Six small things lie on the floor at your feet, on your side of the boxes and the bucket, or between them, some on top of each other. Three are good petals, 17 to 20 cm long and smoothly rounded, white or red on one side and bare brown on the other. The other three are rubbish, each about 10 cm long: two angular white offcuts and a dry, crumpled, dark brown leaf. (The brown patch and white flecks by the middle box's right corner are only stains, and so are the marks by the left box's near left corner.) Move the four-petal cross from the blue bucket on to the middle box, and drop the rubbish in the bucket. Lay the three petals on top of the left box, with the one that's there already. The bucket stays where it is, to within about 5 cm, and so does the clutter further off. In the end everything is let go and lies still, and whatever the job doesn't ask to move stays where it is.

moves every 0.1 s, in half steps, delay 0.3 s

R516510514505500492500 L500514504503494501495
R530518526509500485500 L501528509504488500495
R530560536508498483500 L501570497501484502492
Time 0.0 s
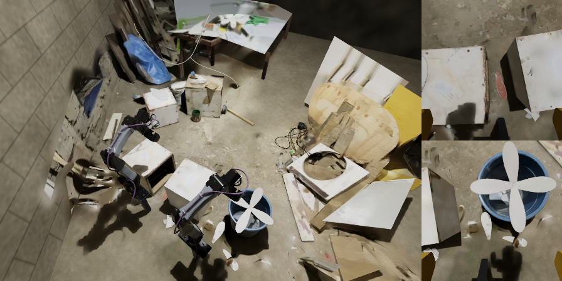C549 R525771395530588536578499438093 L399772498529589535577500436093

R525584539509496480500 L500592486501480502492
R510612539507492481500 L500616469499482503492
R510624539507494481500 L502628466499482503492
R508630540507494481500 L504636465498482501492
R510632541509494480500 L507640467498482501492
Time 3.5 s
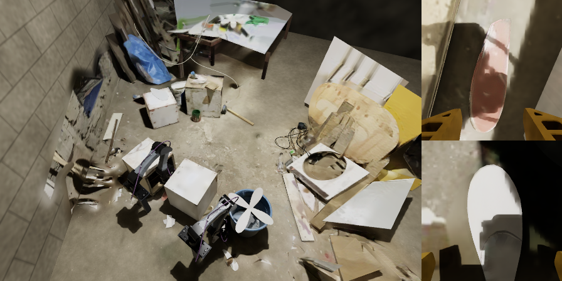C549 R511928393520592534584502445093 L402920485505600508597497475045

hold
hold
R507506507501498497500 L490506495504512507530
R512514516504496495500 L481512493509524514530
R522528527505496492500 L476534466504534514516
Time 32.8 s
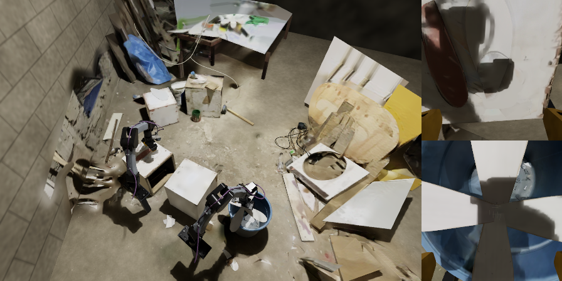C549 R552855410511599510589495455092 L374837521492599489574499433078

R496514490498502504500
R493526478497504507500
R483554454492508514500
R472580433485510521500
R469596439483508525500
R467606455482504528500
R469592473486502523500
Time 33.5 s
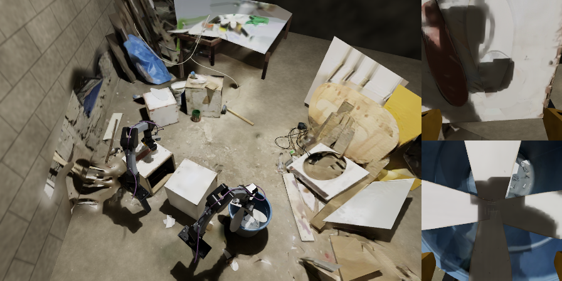C549 R553856407510599509588495452092 L374837521492599489574499433078

R476570484490500518500
R487546491493500511500
R492538495494500509500
R492534495495500508500
R492532495495500508500
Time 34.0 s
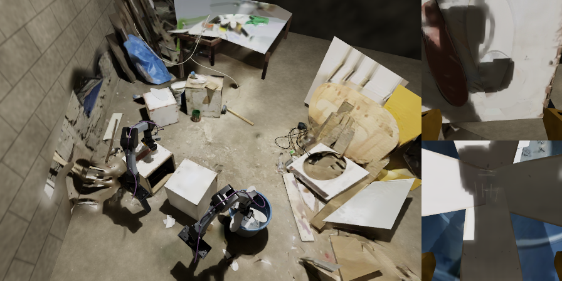C549 R550868401501600501586500450092 L374837521492599489574499433078

R491530496496500509500
R490530495496500509500
R490528495495500508500
R489528493495500508500
R491524494495500508500
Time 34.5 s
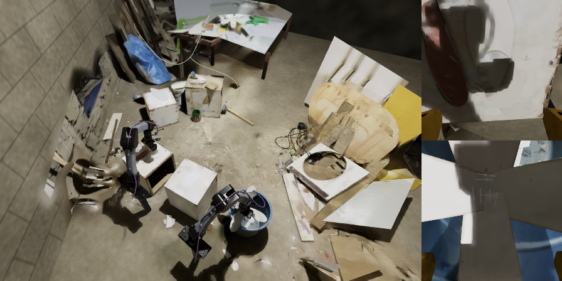C549 R550869401500600501587500450092 L374837521492599489574499433078

R493514497
R497502499
R496498498
R496498498
R495498496
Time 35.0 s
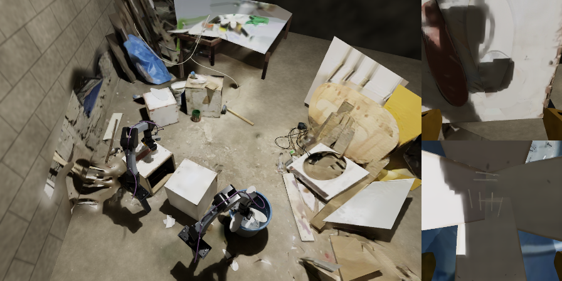C549 R549873401498600500586502450092 L374837521492599489574499433078

R495498496
R495498496
R496498498
hold
hold
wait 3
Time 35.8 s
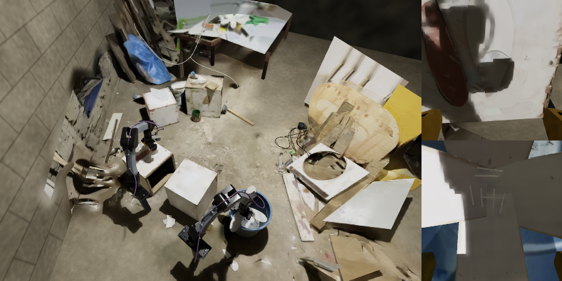C549 R549873400497600499586502450092 L374837521492599489574499433078

R507498512501498497494
R514498522502498496494
R513500520502498496492
R505504511502498499495
R494512502498498501488
R494512502498498501488
R494512502499498503488
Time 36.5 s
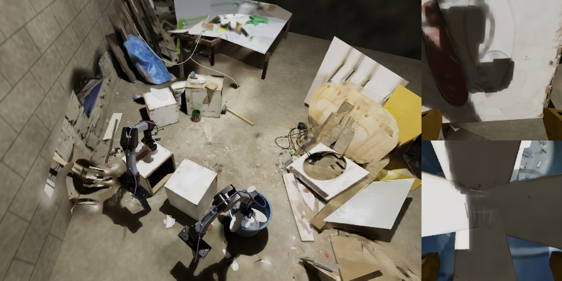C549 R551871402499600501587501450084 L374837521492599489574499433078

R492512503499498503488
R494510502498498501488
R495506503500500500488
R498502504500500500488
R499502503500500500488
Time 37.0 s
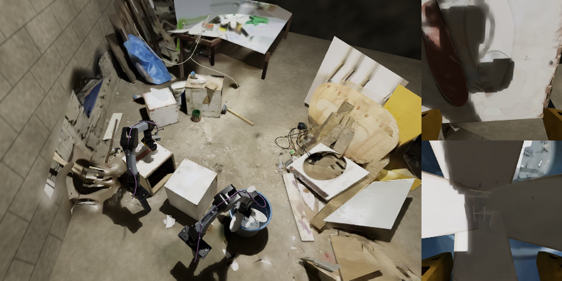C549 R551872402498600500587501450061 L374837521492599489574499433078

R501502502500500500488
R501502502500500500488
R501502502500500500488
R501502502500500500494
R501502502500500500494
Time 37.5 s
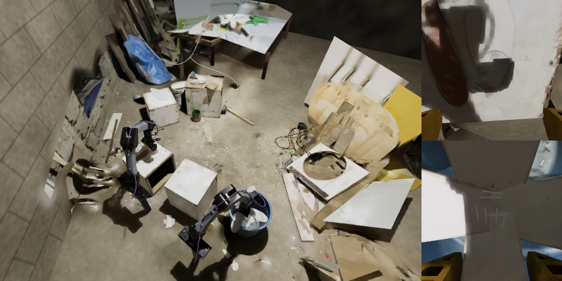C549 R550873402498600500587502451048 L374837521492599489574499433078

R501502502500500500494
R501502502502500499504
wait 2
R492494495498500504500
R485488491495500508500
R479468489496500509500
R474448488496500512500
R458426501501498516500
R446404520505494516500
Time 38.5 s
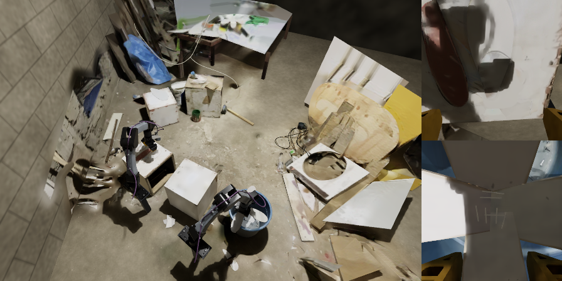C549 R550873402498600499587502451048 L374837521492599489574499433078

R426386547511488514500
R412380570517482513500
R398390578515478509500
R391406574513478509500
R382424568507478507500
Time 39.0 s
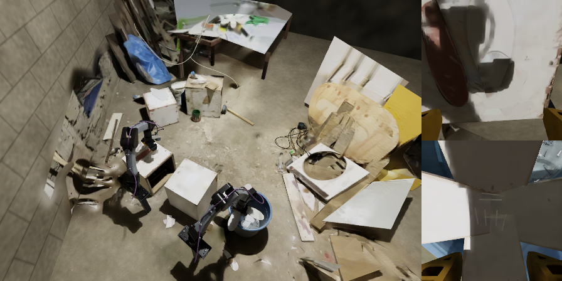C549 R542865405490599498589508455048 L374837521492599489574499433078

R380434561503478505500
R375442557502478503500
R373444554501478502500
R375446553502476499500
R379448552501476497500
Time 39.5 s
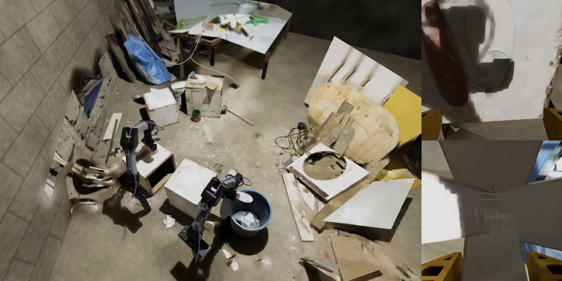C549 R522854423489599500597511477048 L374837521492599489574499433078

R383450555501474494500
R389450560504474491500
R392460561502474489500
R392472554500474488500
R394490550497474488500
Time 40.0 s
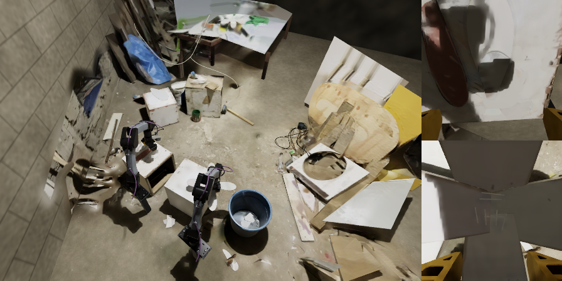C549 R495851436489599497599511502048 L374837521492599489574499433078

R395502547497474488500
R408508549502478489500
R418510554508482490500
R455524538507492493500
R485538528508500495500
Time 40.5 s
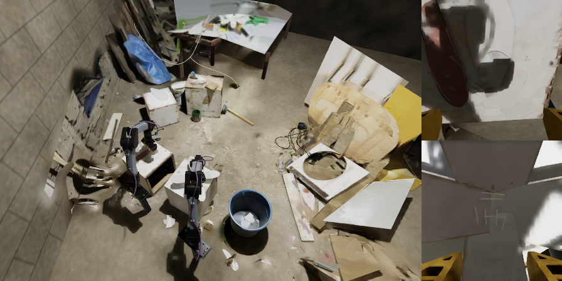C549 R469850450495600499596505527048 L374837521492599489574499433078

R507536512505506497500
R517528504502508496500
R516520495501506497500
R516518492498506497500
R517516489498506497500
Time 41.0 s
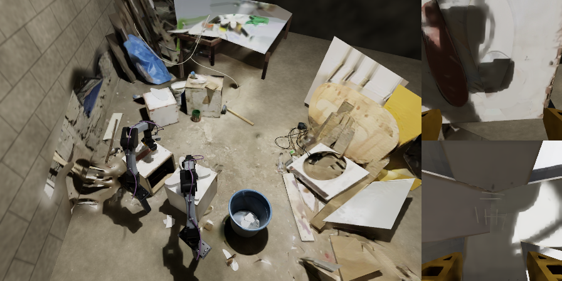C549 R458858455497600500593503537048 L374837521492599489574499433078

R517514489498506497500
R517508489498506497500
R516506492498506497500
R517506489498506497515
R516506488498506497515
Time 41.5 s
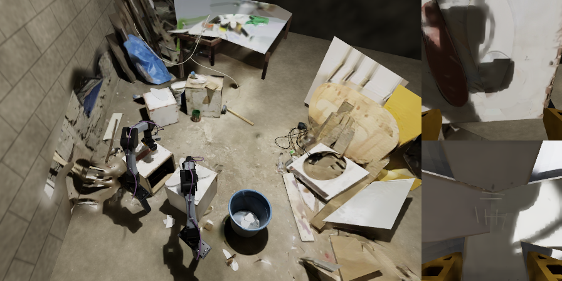C549 R458861455497600499593503536048 L374837521492599489574499433078

R518502479492506495510
R520498471490506495500
R518474472491504496500
R516452473492502498500
R532440461495498503509
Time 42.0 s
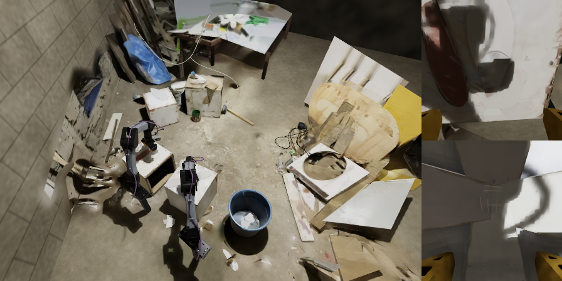C549 R458861455497600499593503536061 L374837521492599489574499433078

R546430457504496510509
R578432429509498514505
R598440412514498515500
R607462399516502514500
R606482395516504511500
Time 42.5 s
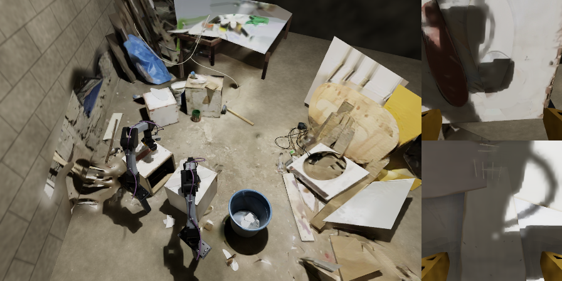C549 R462859448496600495593506537070 L374837521492599489574499433078

R599502402519506507500
R595514411521508503500
R596530423527512497500
R599544428529514494500
R601558424529518486500
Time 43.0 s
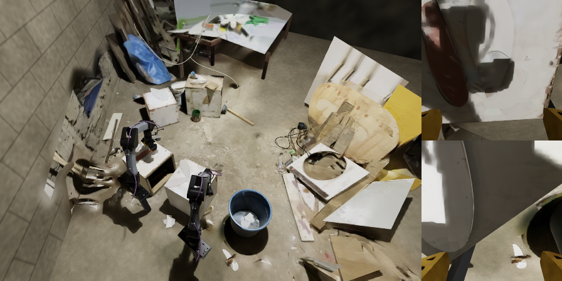C549 R485859423490599494595511529070 L374837521492599489574499433078

R603568423529520482500
R603578416524522475500
R604590406518524472500
R598598389509528473500
R597598380505530471500
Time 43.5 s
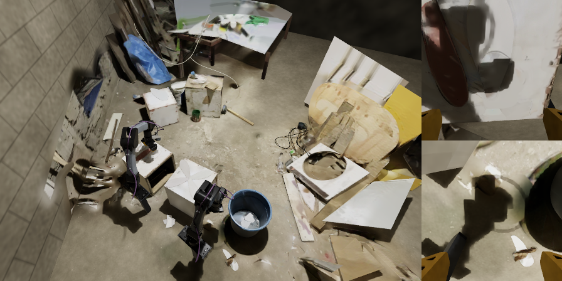C549 R502873401492600503599508513070 L374837521492599489574499433078

R588596373501536471500
R579598367496540474500
R567600370493548481500
R561602376491552486500
R570600394496554486500
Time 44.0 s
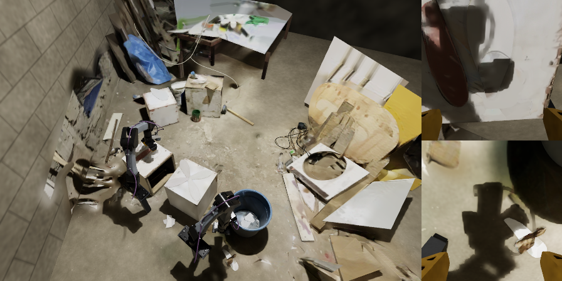C549 R515896374498600503599502485070 L374837521492599489574499433078

R571596403496554486500
R560582419497546488500
R547570432496540490500
R530546450497528495500
R520530464498520497500
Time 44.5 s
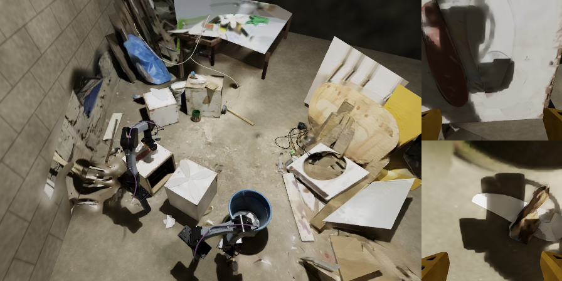C549 R524920351502600500586498448070 L374837521492599489574499433078

R511510476499514498500
R502500485497510499500
R498494489498508501500
R496494490498506501500
R496494490498506501500
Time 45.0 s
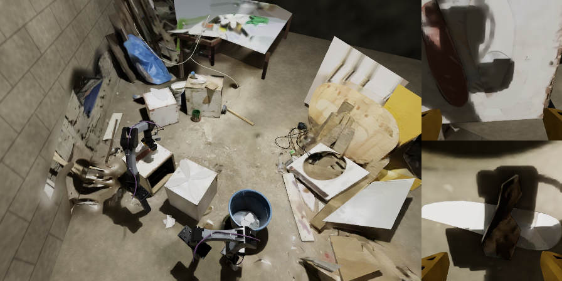C549 R531930344506600499578495438070 L374837521492599489574499433078

R496494490498506501500
R496494490498506501500
R496494493
R498494497
R497494499
R497494499
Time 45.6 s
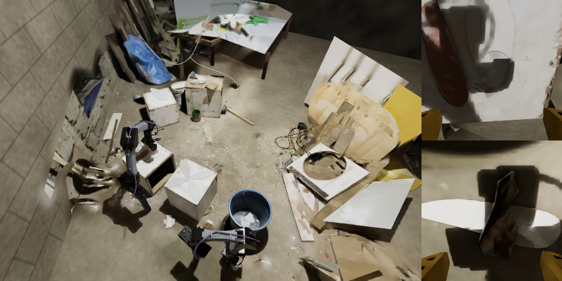C549 R531930343506600498577495436070 L374837521492599489574499433078

R500496500
R504496500
R507496500
R507496500
R507496500
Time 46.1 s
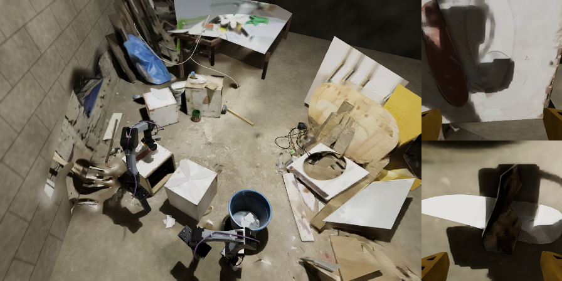C549 R529929342505600498576495435070 L374837521492599489574499433078

R507496500
R494500494503486505500
R482504490506472513500
R481518477507472515500
R489532467507474512500
R503548475508486505500
R498562489506496501500
R475562509506496506500
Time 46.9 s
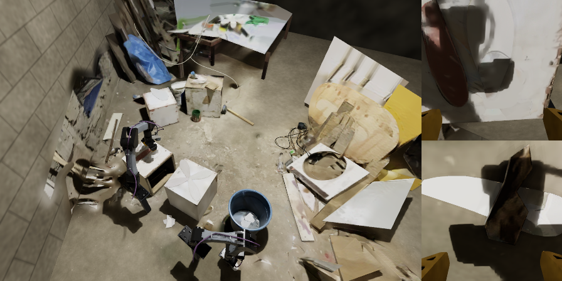C549 R527929339500600498580499440070 L374837521492599489574499433078

R467554519507496507500
R471542518506496506500
R482536516507496503500
R485532514507494503500
R482528516507494503500
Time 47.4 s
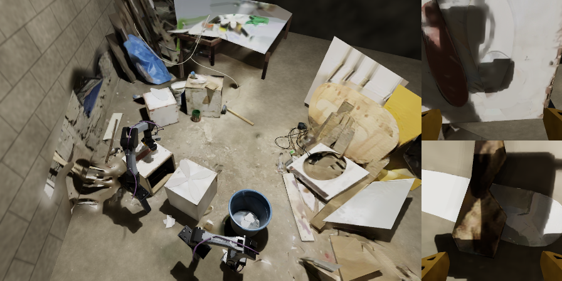C549 R530936334501600498579498439070 L374837521492599489574499433078

R477526517506496506500
R476524518506496506500
R476524518506496506500
R475522516506494506500
R473522517506494506500
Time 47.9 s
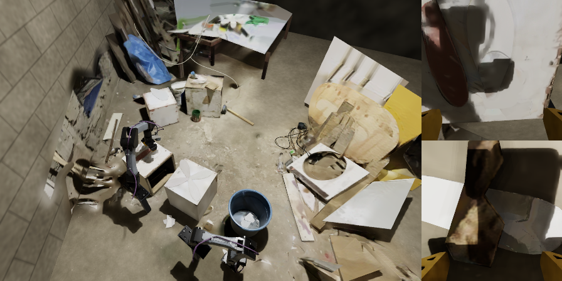C549 R531938334501600498579498439070 L374837521492599489574499433078

R475518516506496506500
R476516515505496504500
R477516517505496504500
R476516515505496504500
R476516515505496504500
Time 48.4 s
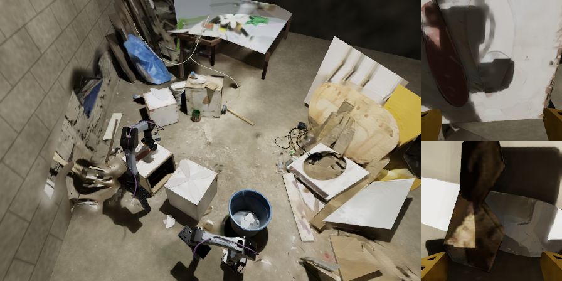C549 R531939334501600498579498439070 L374837521492599489574499433078

R477516517505496504500
R477516517505496504500
R476516515505496504500
R476516515505496504500
R477516517505496504500
R476516515505496504500
R485502510507494507500
R492488503507494512500
R509470499504496502500
R533452493501498490500
R552438503497496476500
R555430515492492469500
R529448524495490477500
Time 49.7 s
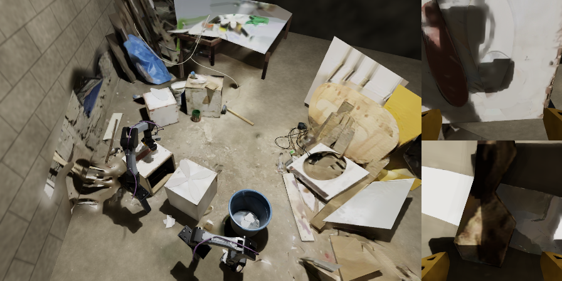C549 R528938335497600499580502440070 L374837521492599489574499433078

R505466530498488489500
R510480515497494492500
R521482503499498491500
R531484497497500488500
R533484496497502488500
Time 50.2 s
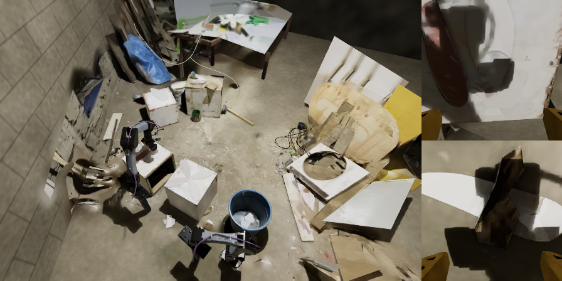C549 R527930339501600498584498446070 L374837521492599489574499433078

R533484496497502488500
R530484495498502489500
R528486496498500489500
R521490496497500492500
R511496498
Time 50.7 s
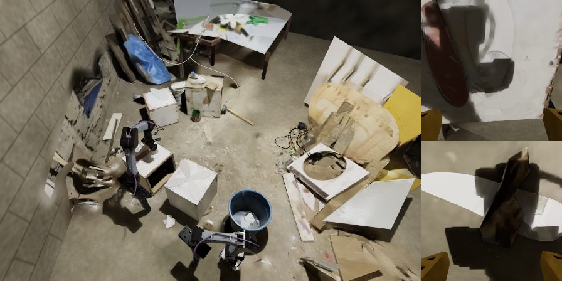C549 R527930339502600498584497446070 L374837521492599489574499433078

hold
hold
hold
hold
hold
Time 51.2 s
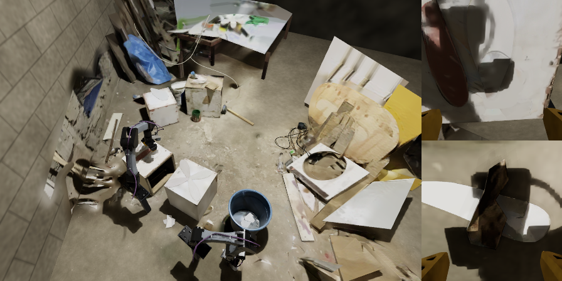C549 R531928339506600498584493446070 L374837521492599489574499433078

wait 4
R486516492502498503500
R477532486502498506500
R473544484502500506500
R465554486501500509500
R470556490503500508500
R478554495502498506500
R483548496
R483544499
R480538498
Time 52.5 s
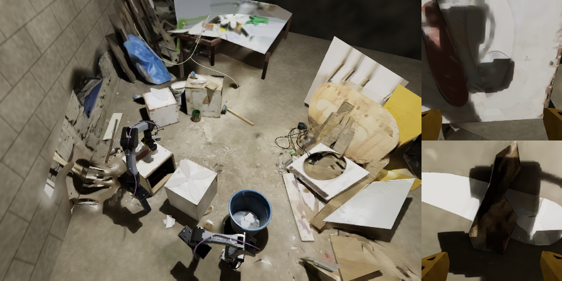C549 R528934337504600498583495444070 L374838521492599489574499433078

R477534501502496506500
R475530502502496506500
R477528501502498506500
R477526501502498506500
R477524501502498506500
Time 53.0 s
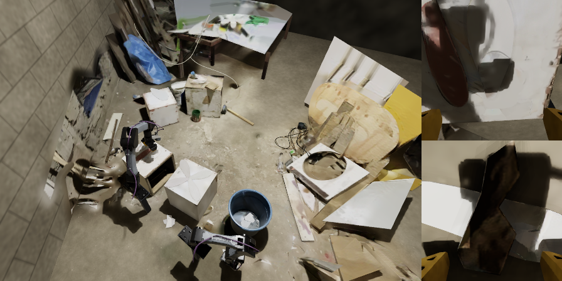C549 R530939337505600498583495444070 L374838521492599489574499433078

R477520501502496506500
R475520502502496506500
R475518502502498506500
R477516501
R485510498
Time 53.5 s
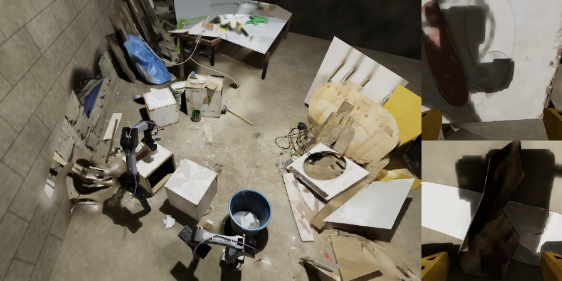C549 R529940337505600498583495444070 L374838521492599489574499433078

R483510499
R483510499
R484510501
R484510501
R484510501
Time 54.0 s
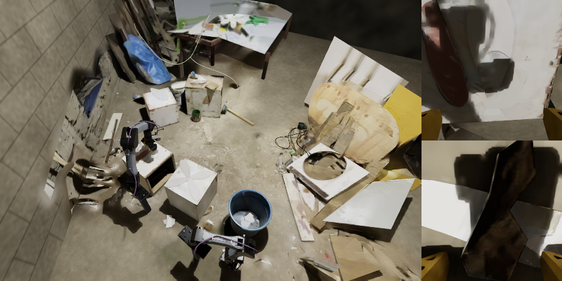C549 R528941337504600498583496444070 L374838521492599489574499433078

R484510501
R484510501
R483510499
R483510499
R484506501
R484504501
R484504501
R486504500
R487504499501498502495
R487504499501498502495
R488504500501498502492
R492504498499500503492
R492504498499500503492
R490504499499500503492
R490504499499500503492
R490502499499500503492
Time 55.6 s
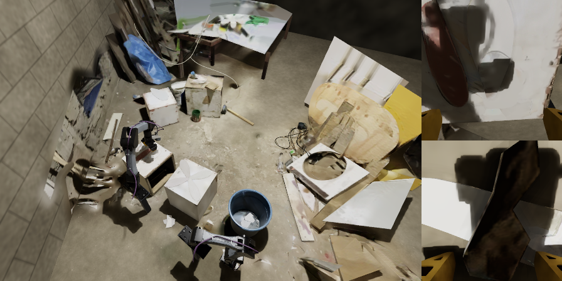C549 R528941337504600499583496445059 L374838521492599489574499433078

R488498500499500503492
R487498501499500503492
R486498504500500504492
R486498504500500504492
R484498505502500506492
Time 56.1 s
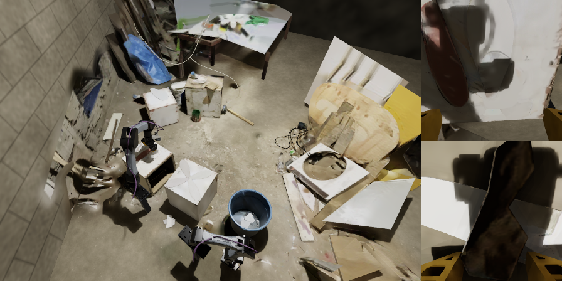C549 R529941337505600498584495445044 L374838521492599489574499433078

R484498505502500506492
R484498505503500505495
R484498505503500505495
R484498505502500506506
R484498505
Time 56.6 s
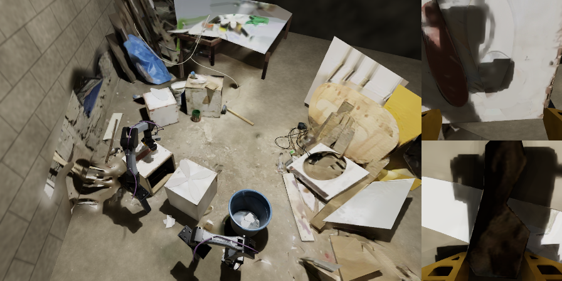C549 R529941336505600498584494445037 L374838521492599489574499433078

R486498504
R485498502
R489498502
R494498502
hold
hold
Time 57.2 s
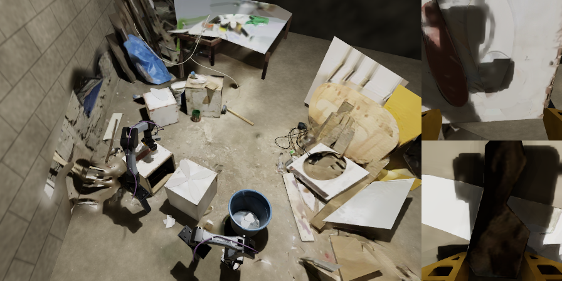C549 R527941337503600498584496445037 L374838521492599489574499433078

R498492501
R497484502
R497474499
R518464495
R549452491499500487500
R570442487497500481500
R572440487497500481500
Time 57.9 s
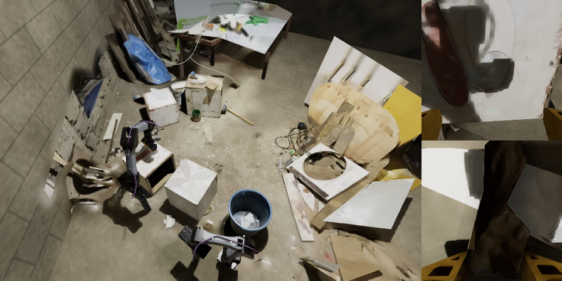C549 R518939338494600500584504445037 L374838521492599489574499433078

R565444490497500481500
R556456491498500482500
R553464490498500482500
R556474491498500482500
R557482490498500482500
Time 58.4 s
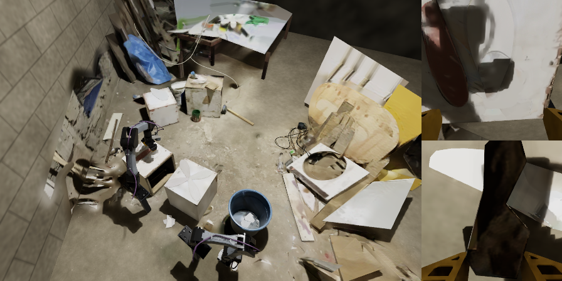C549 R519930338494600500584504445037 L374838521492599489574499433078

R558486491497500481500
R557486490498500482500
R557488490498500482500
R557488490497500481500
R554488492498500482500
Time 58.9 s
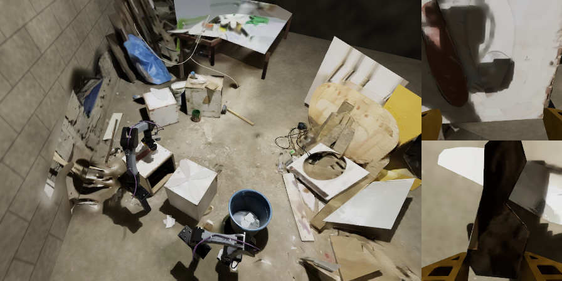C549 R519928338494600500584505445037 L374838521492599489574499433078

R543494494498500485500
R530498495498500489500
R519500497500500493500
R513502499
R511502498
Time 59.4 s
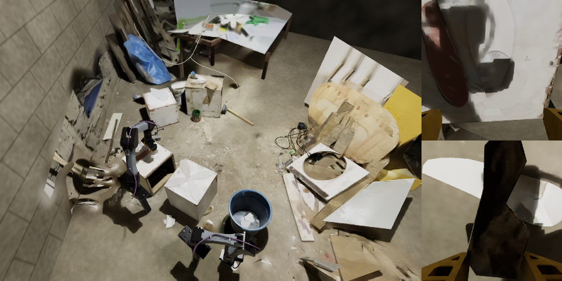C549 R524926337499600499584500445037 L374838521492599489574499433078

R509502499
R506500501
hold
hold
hold
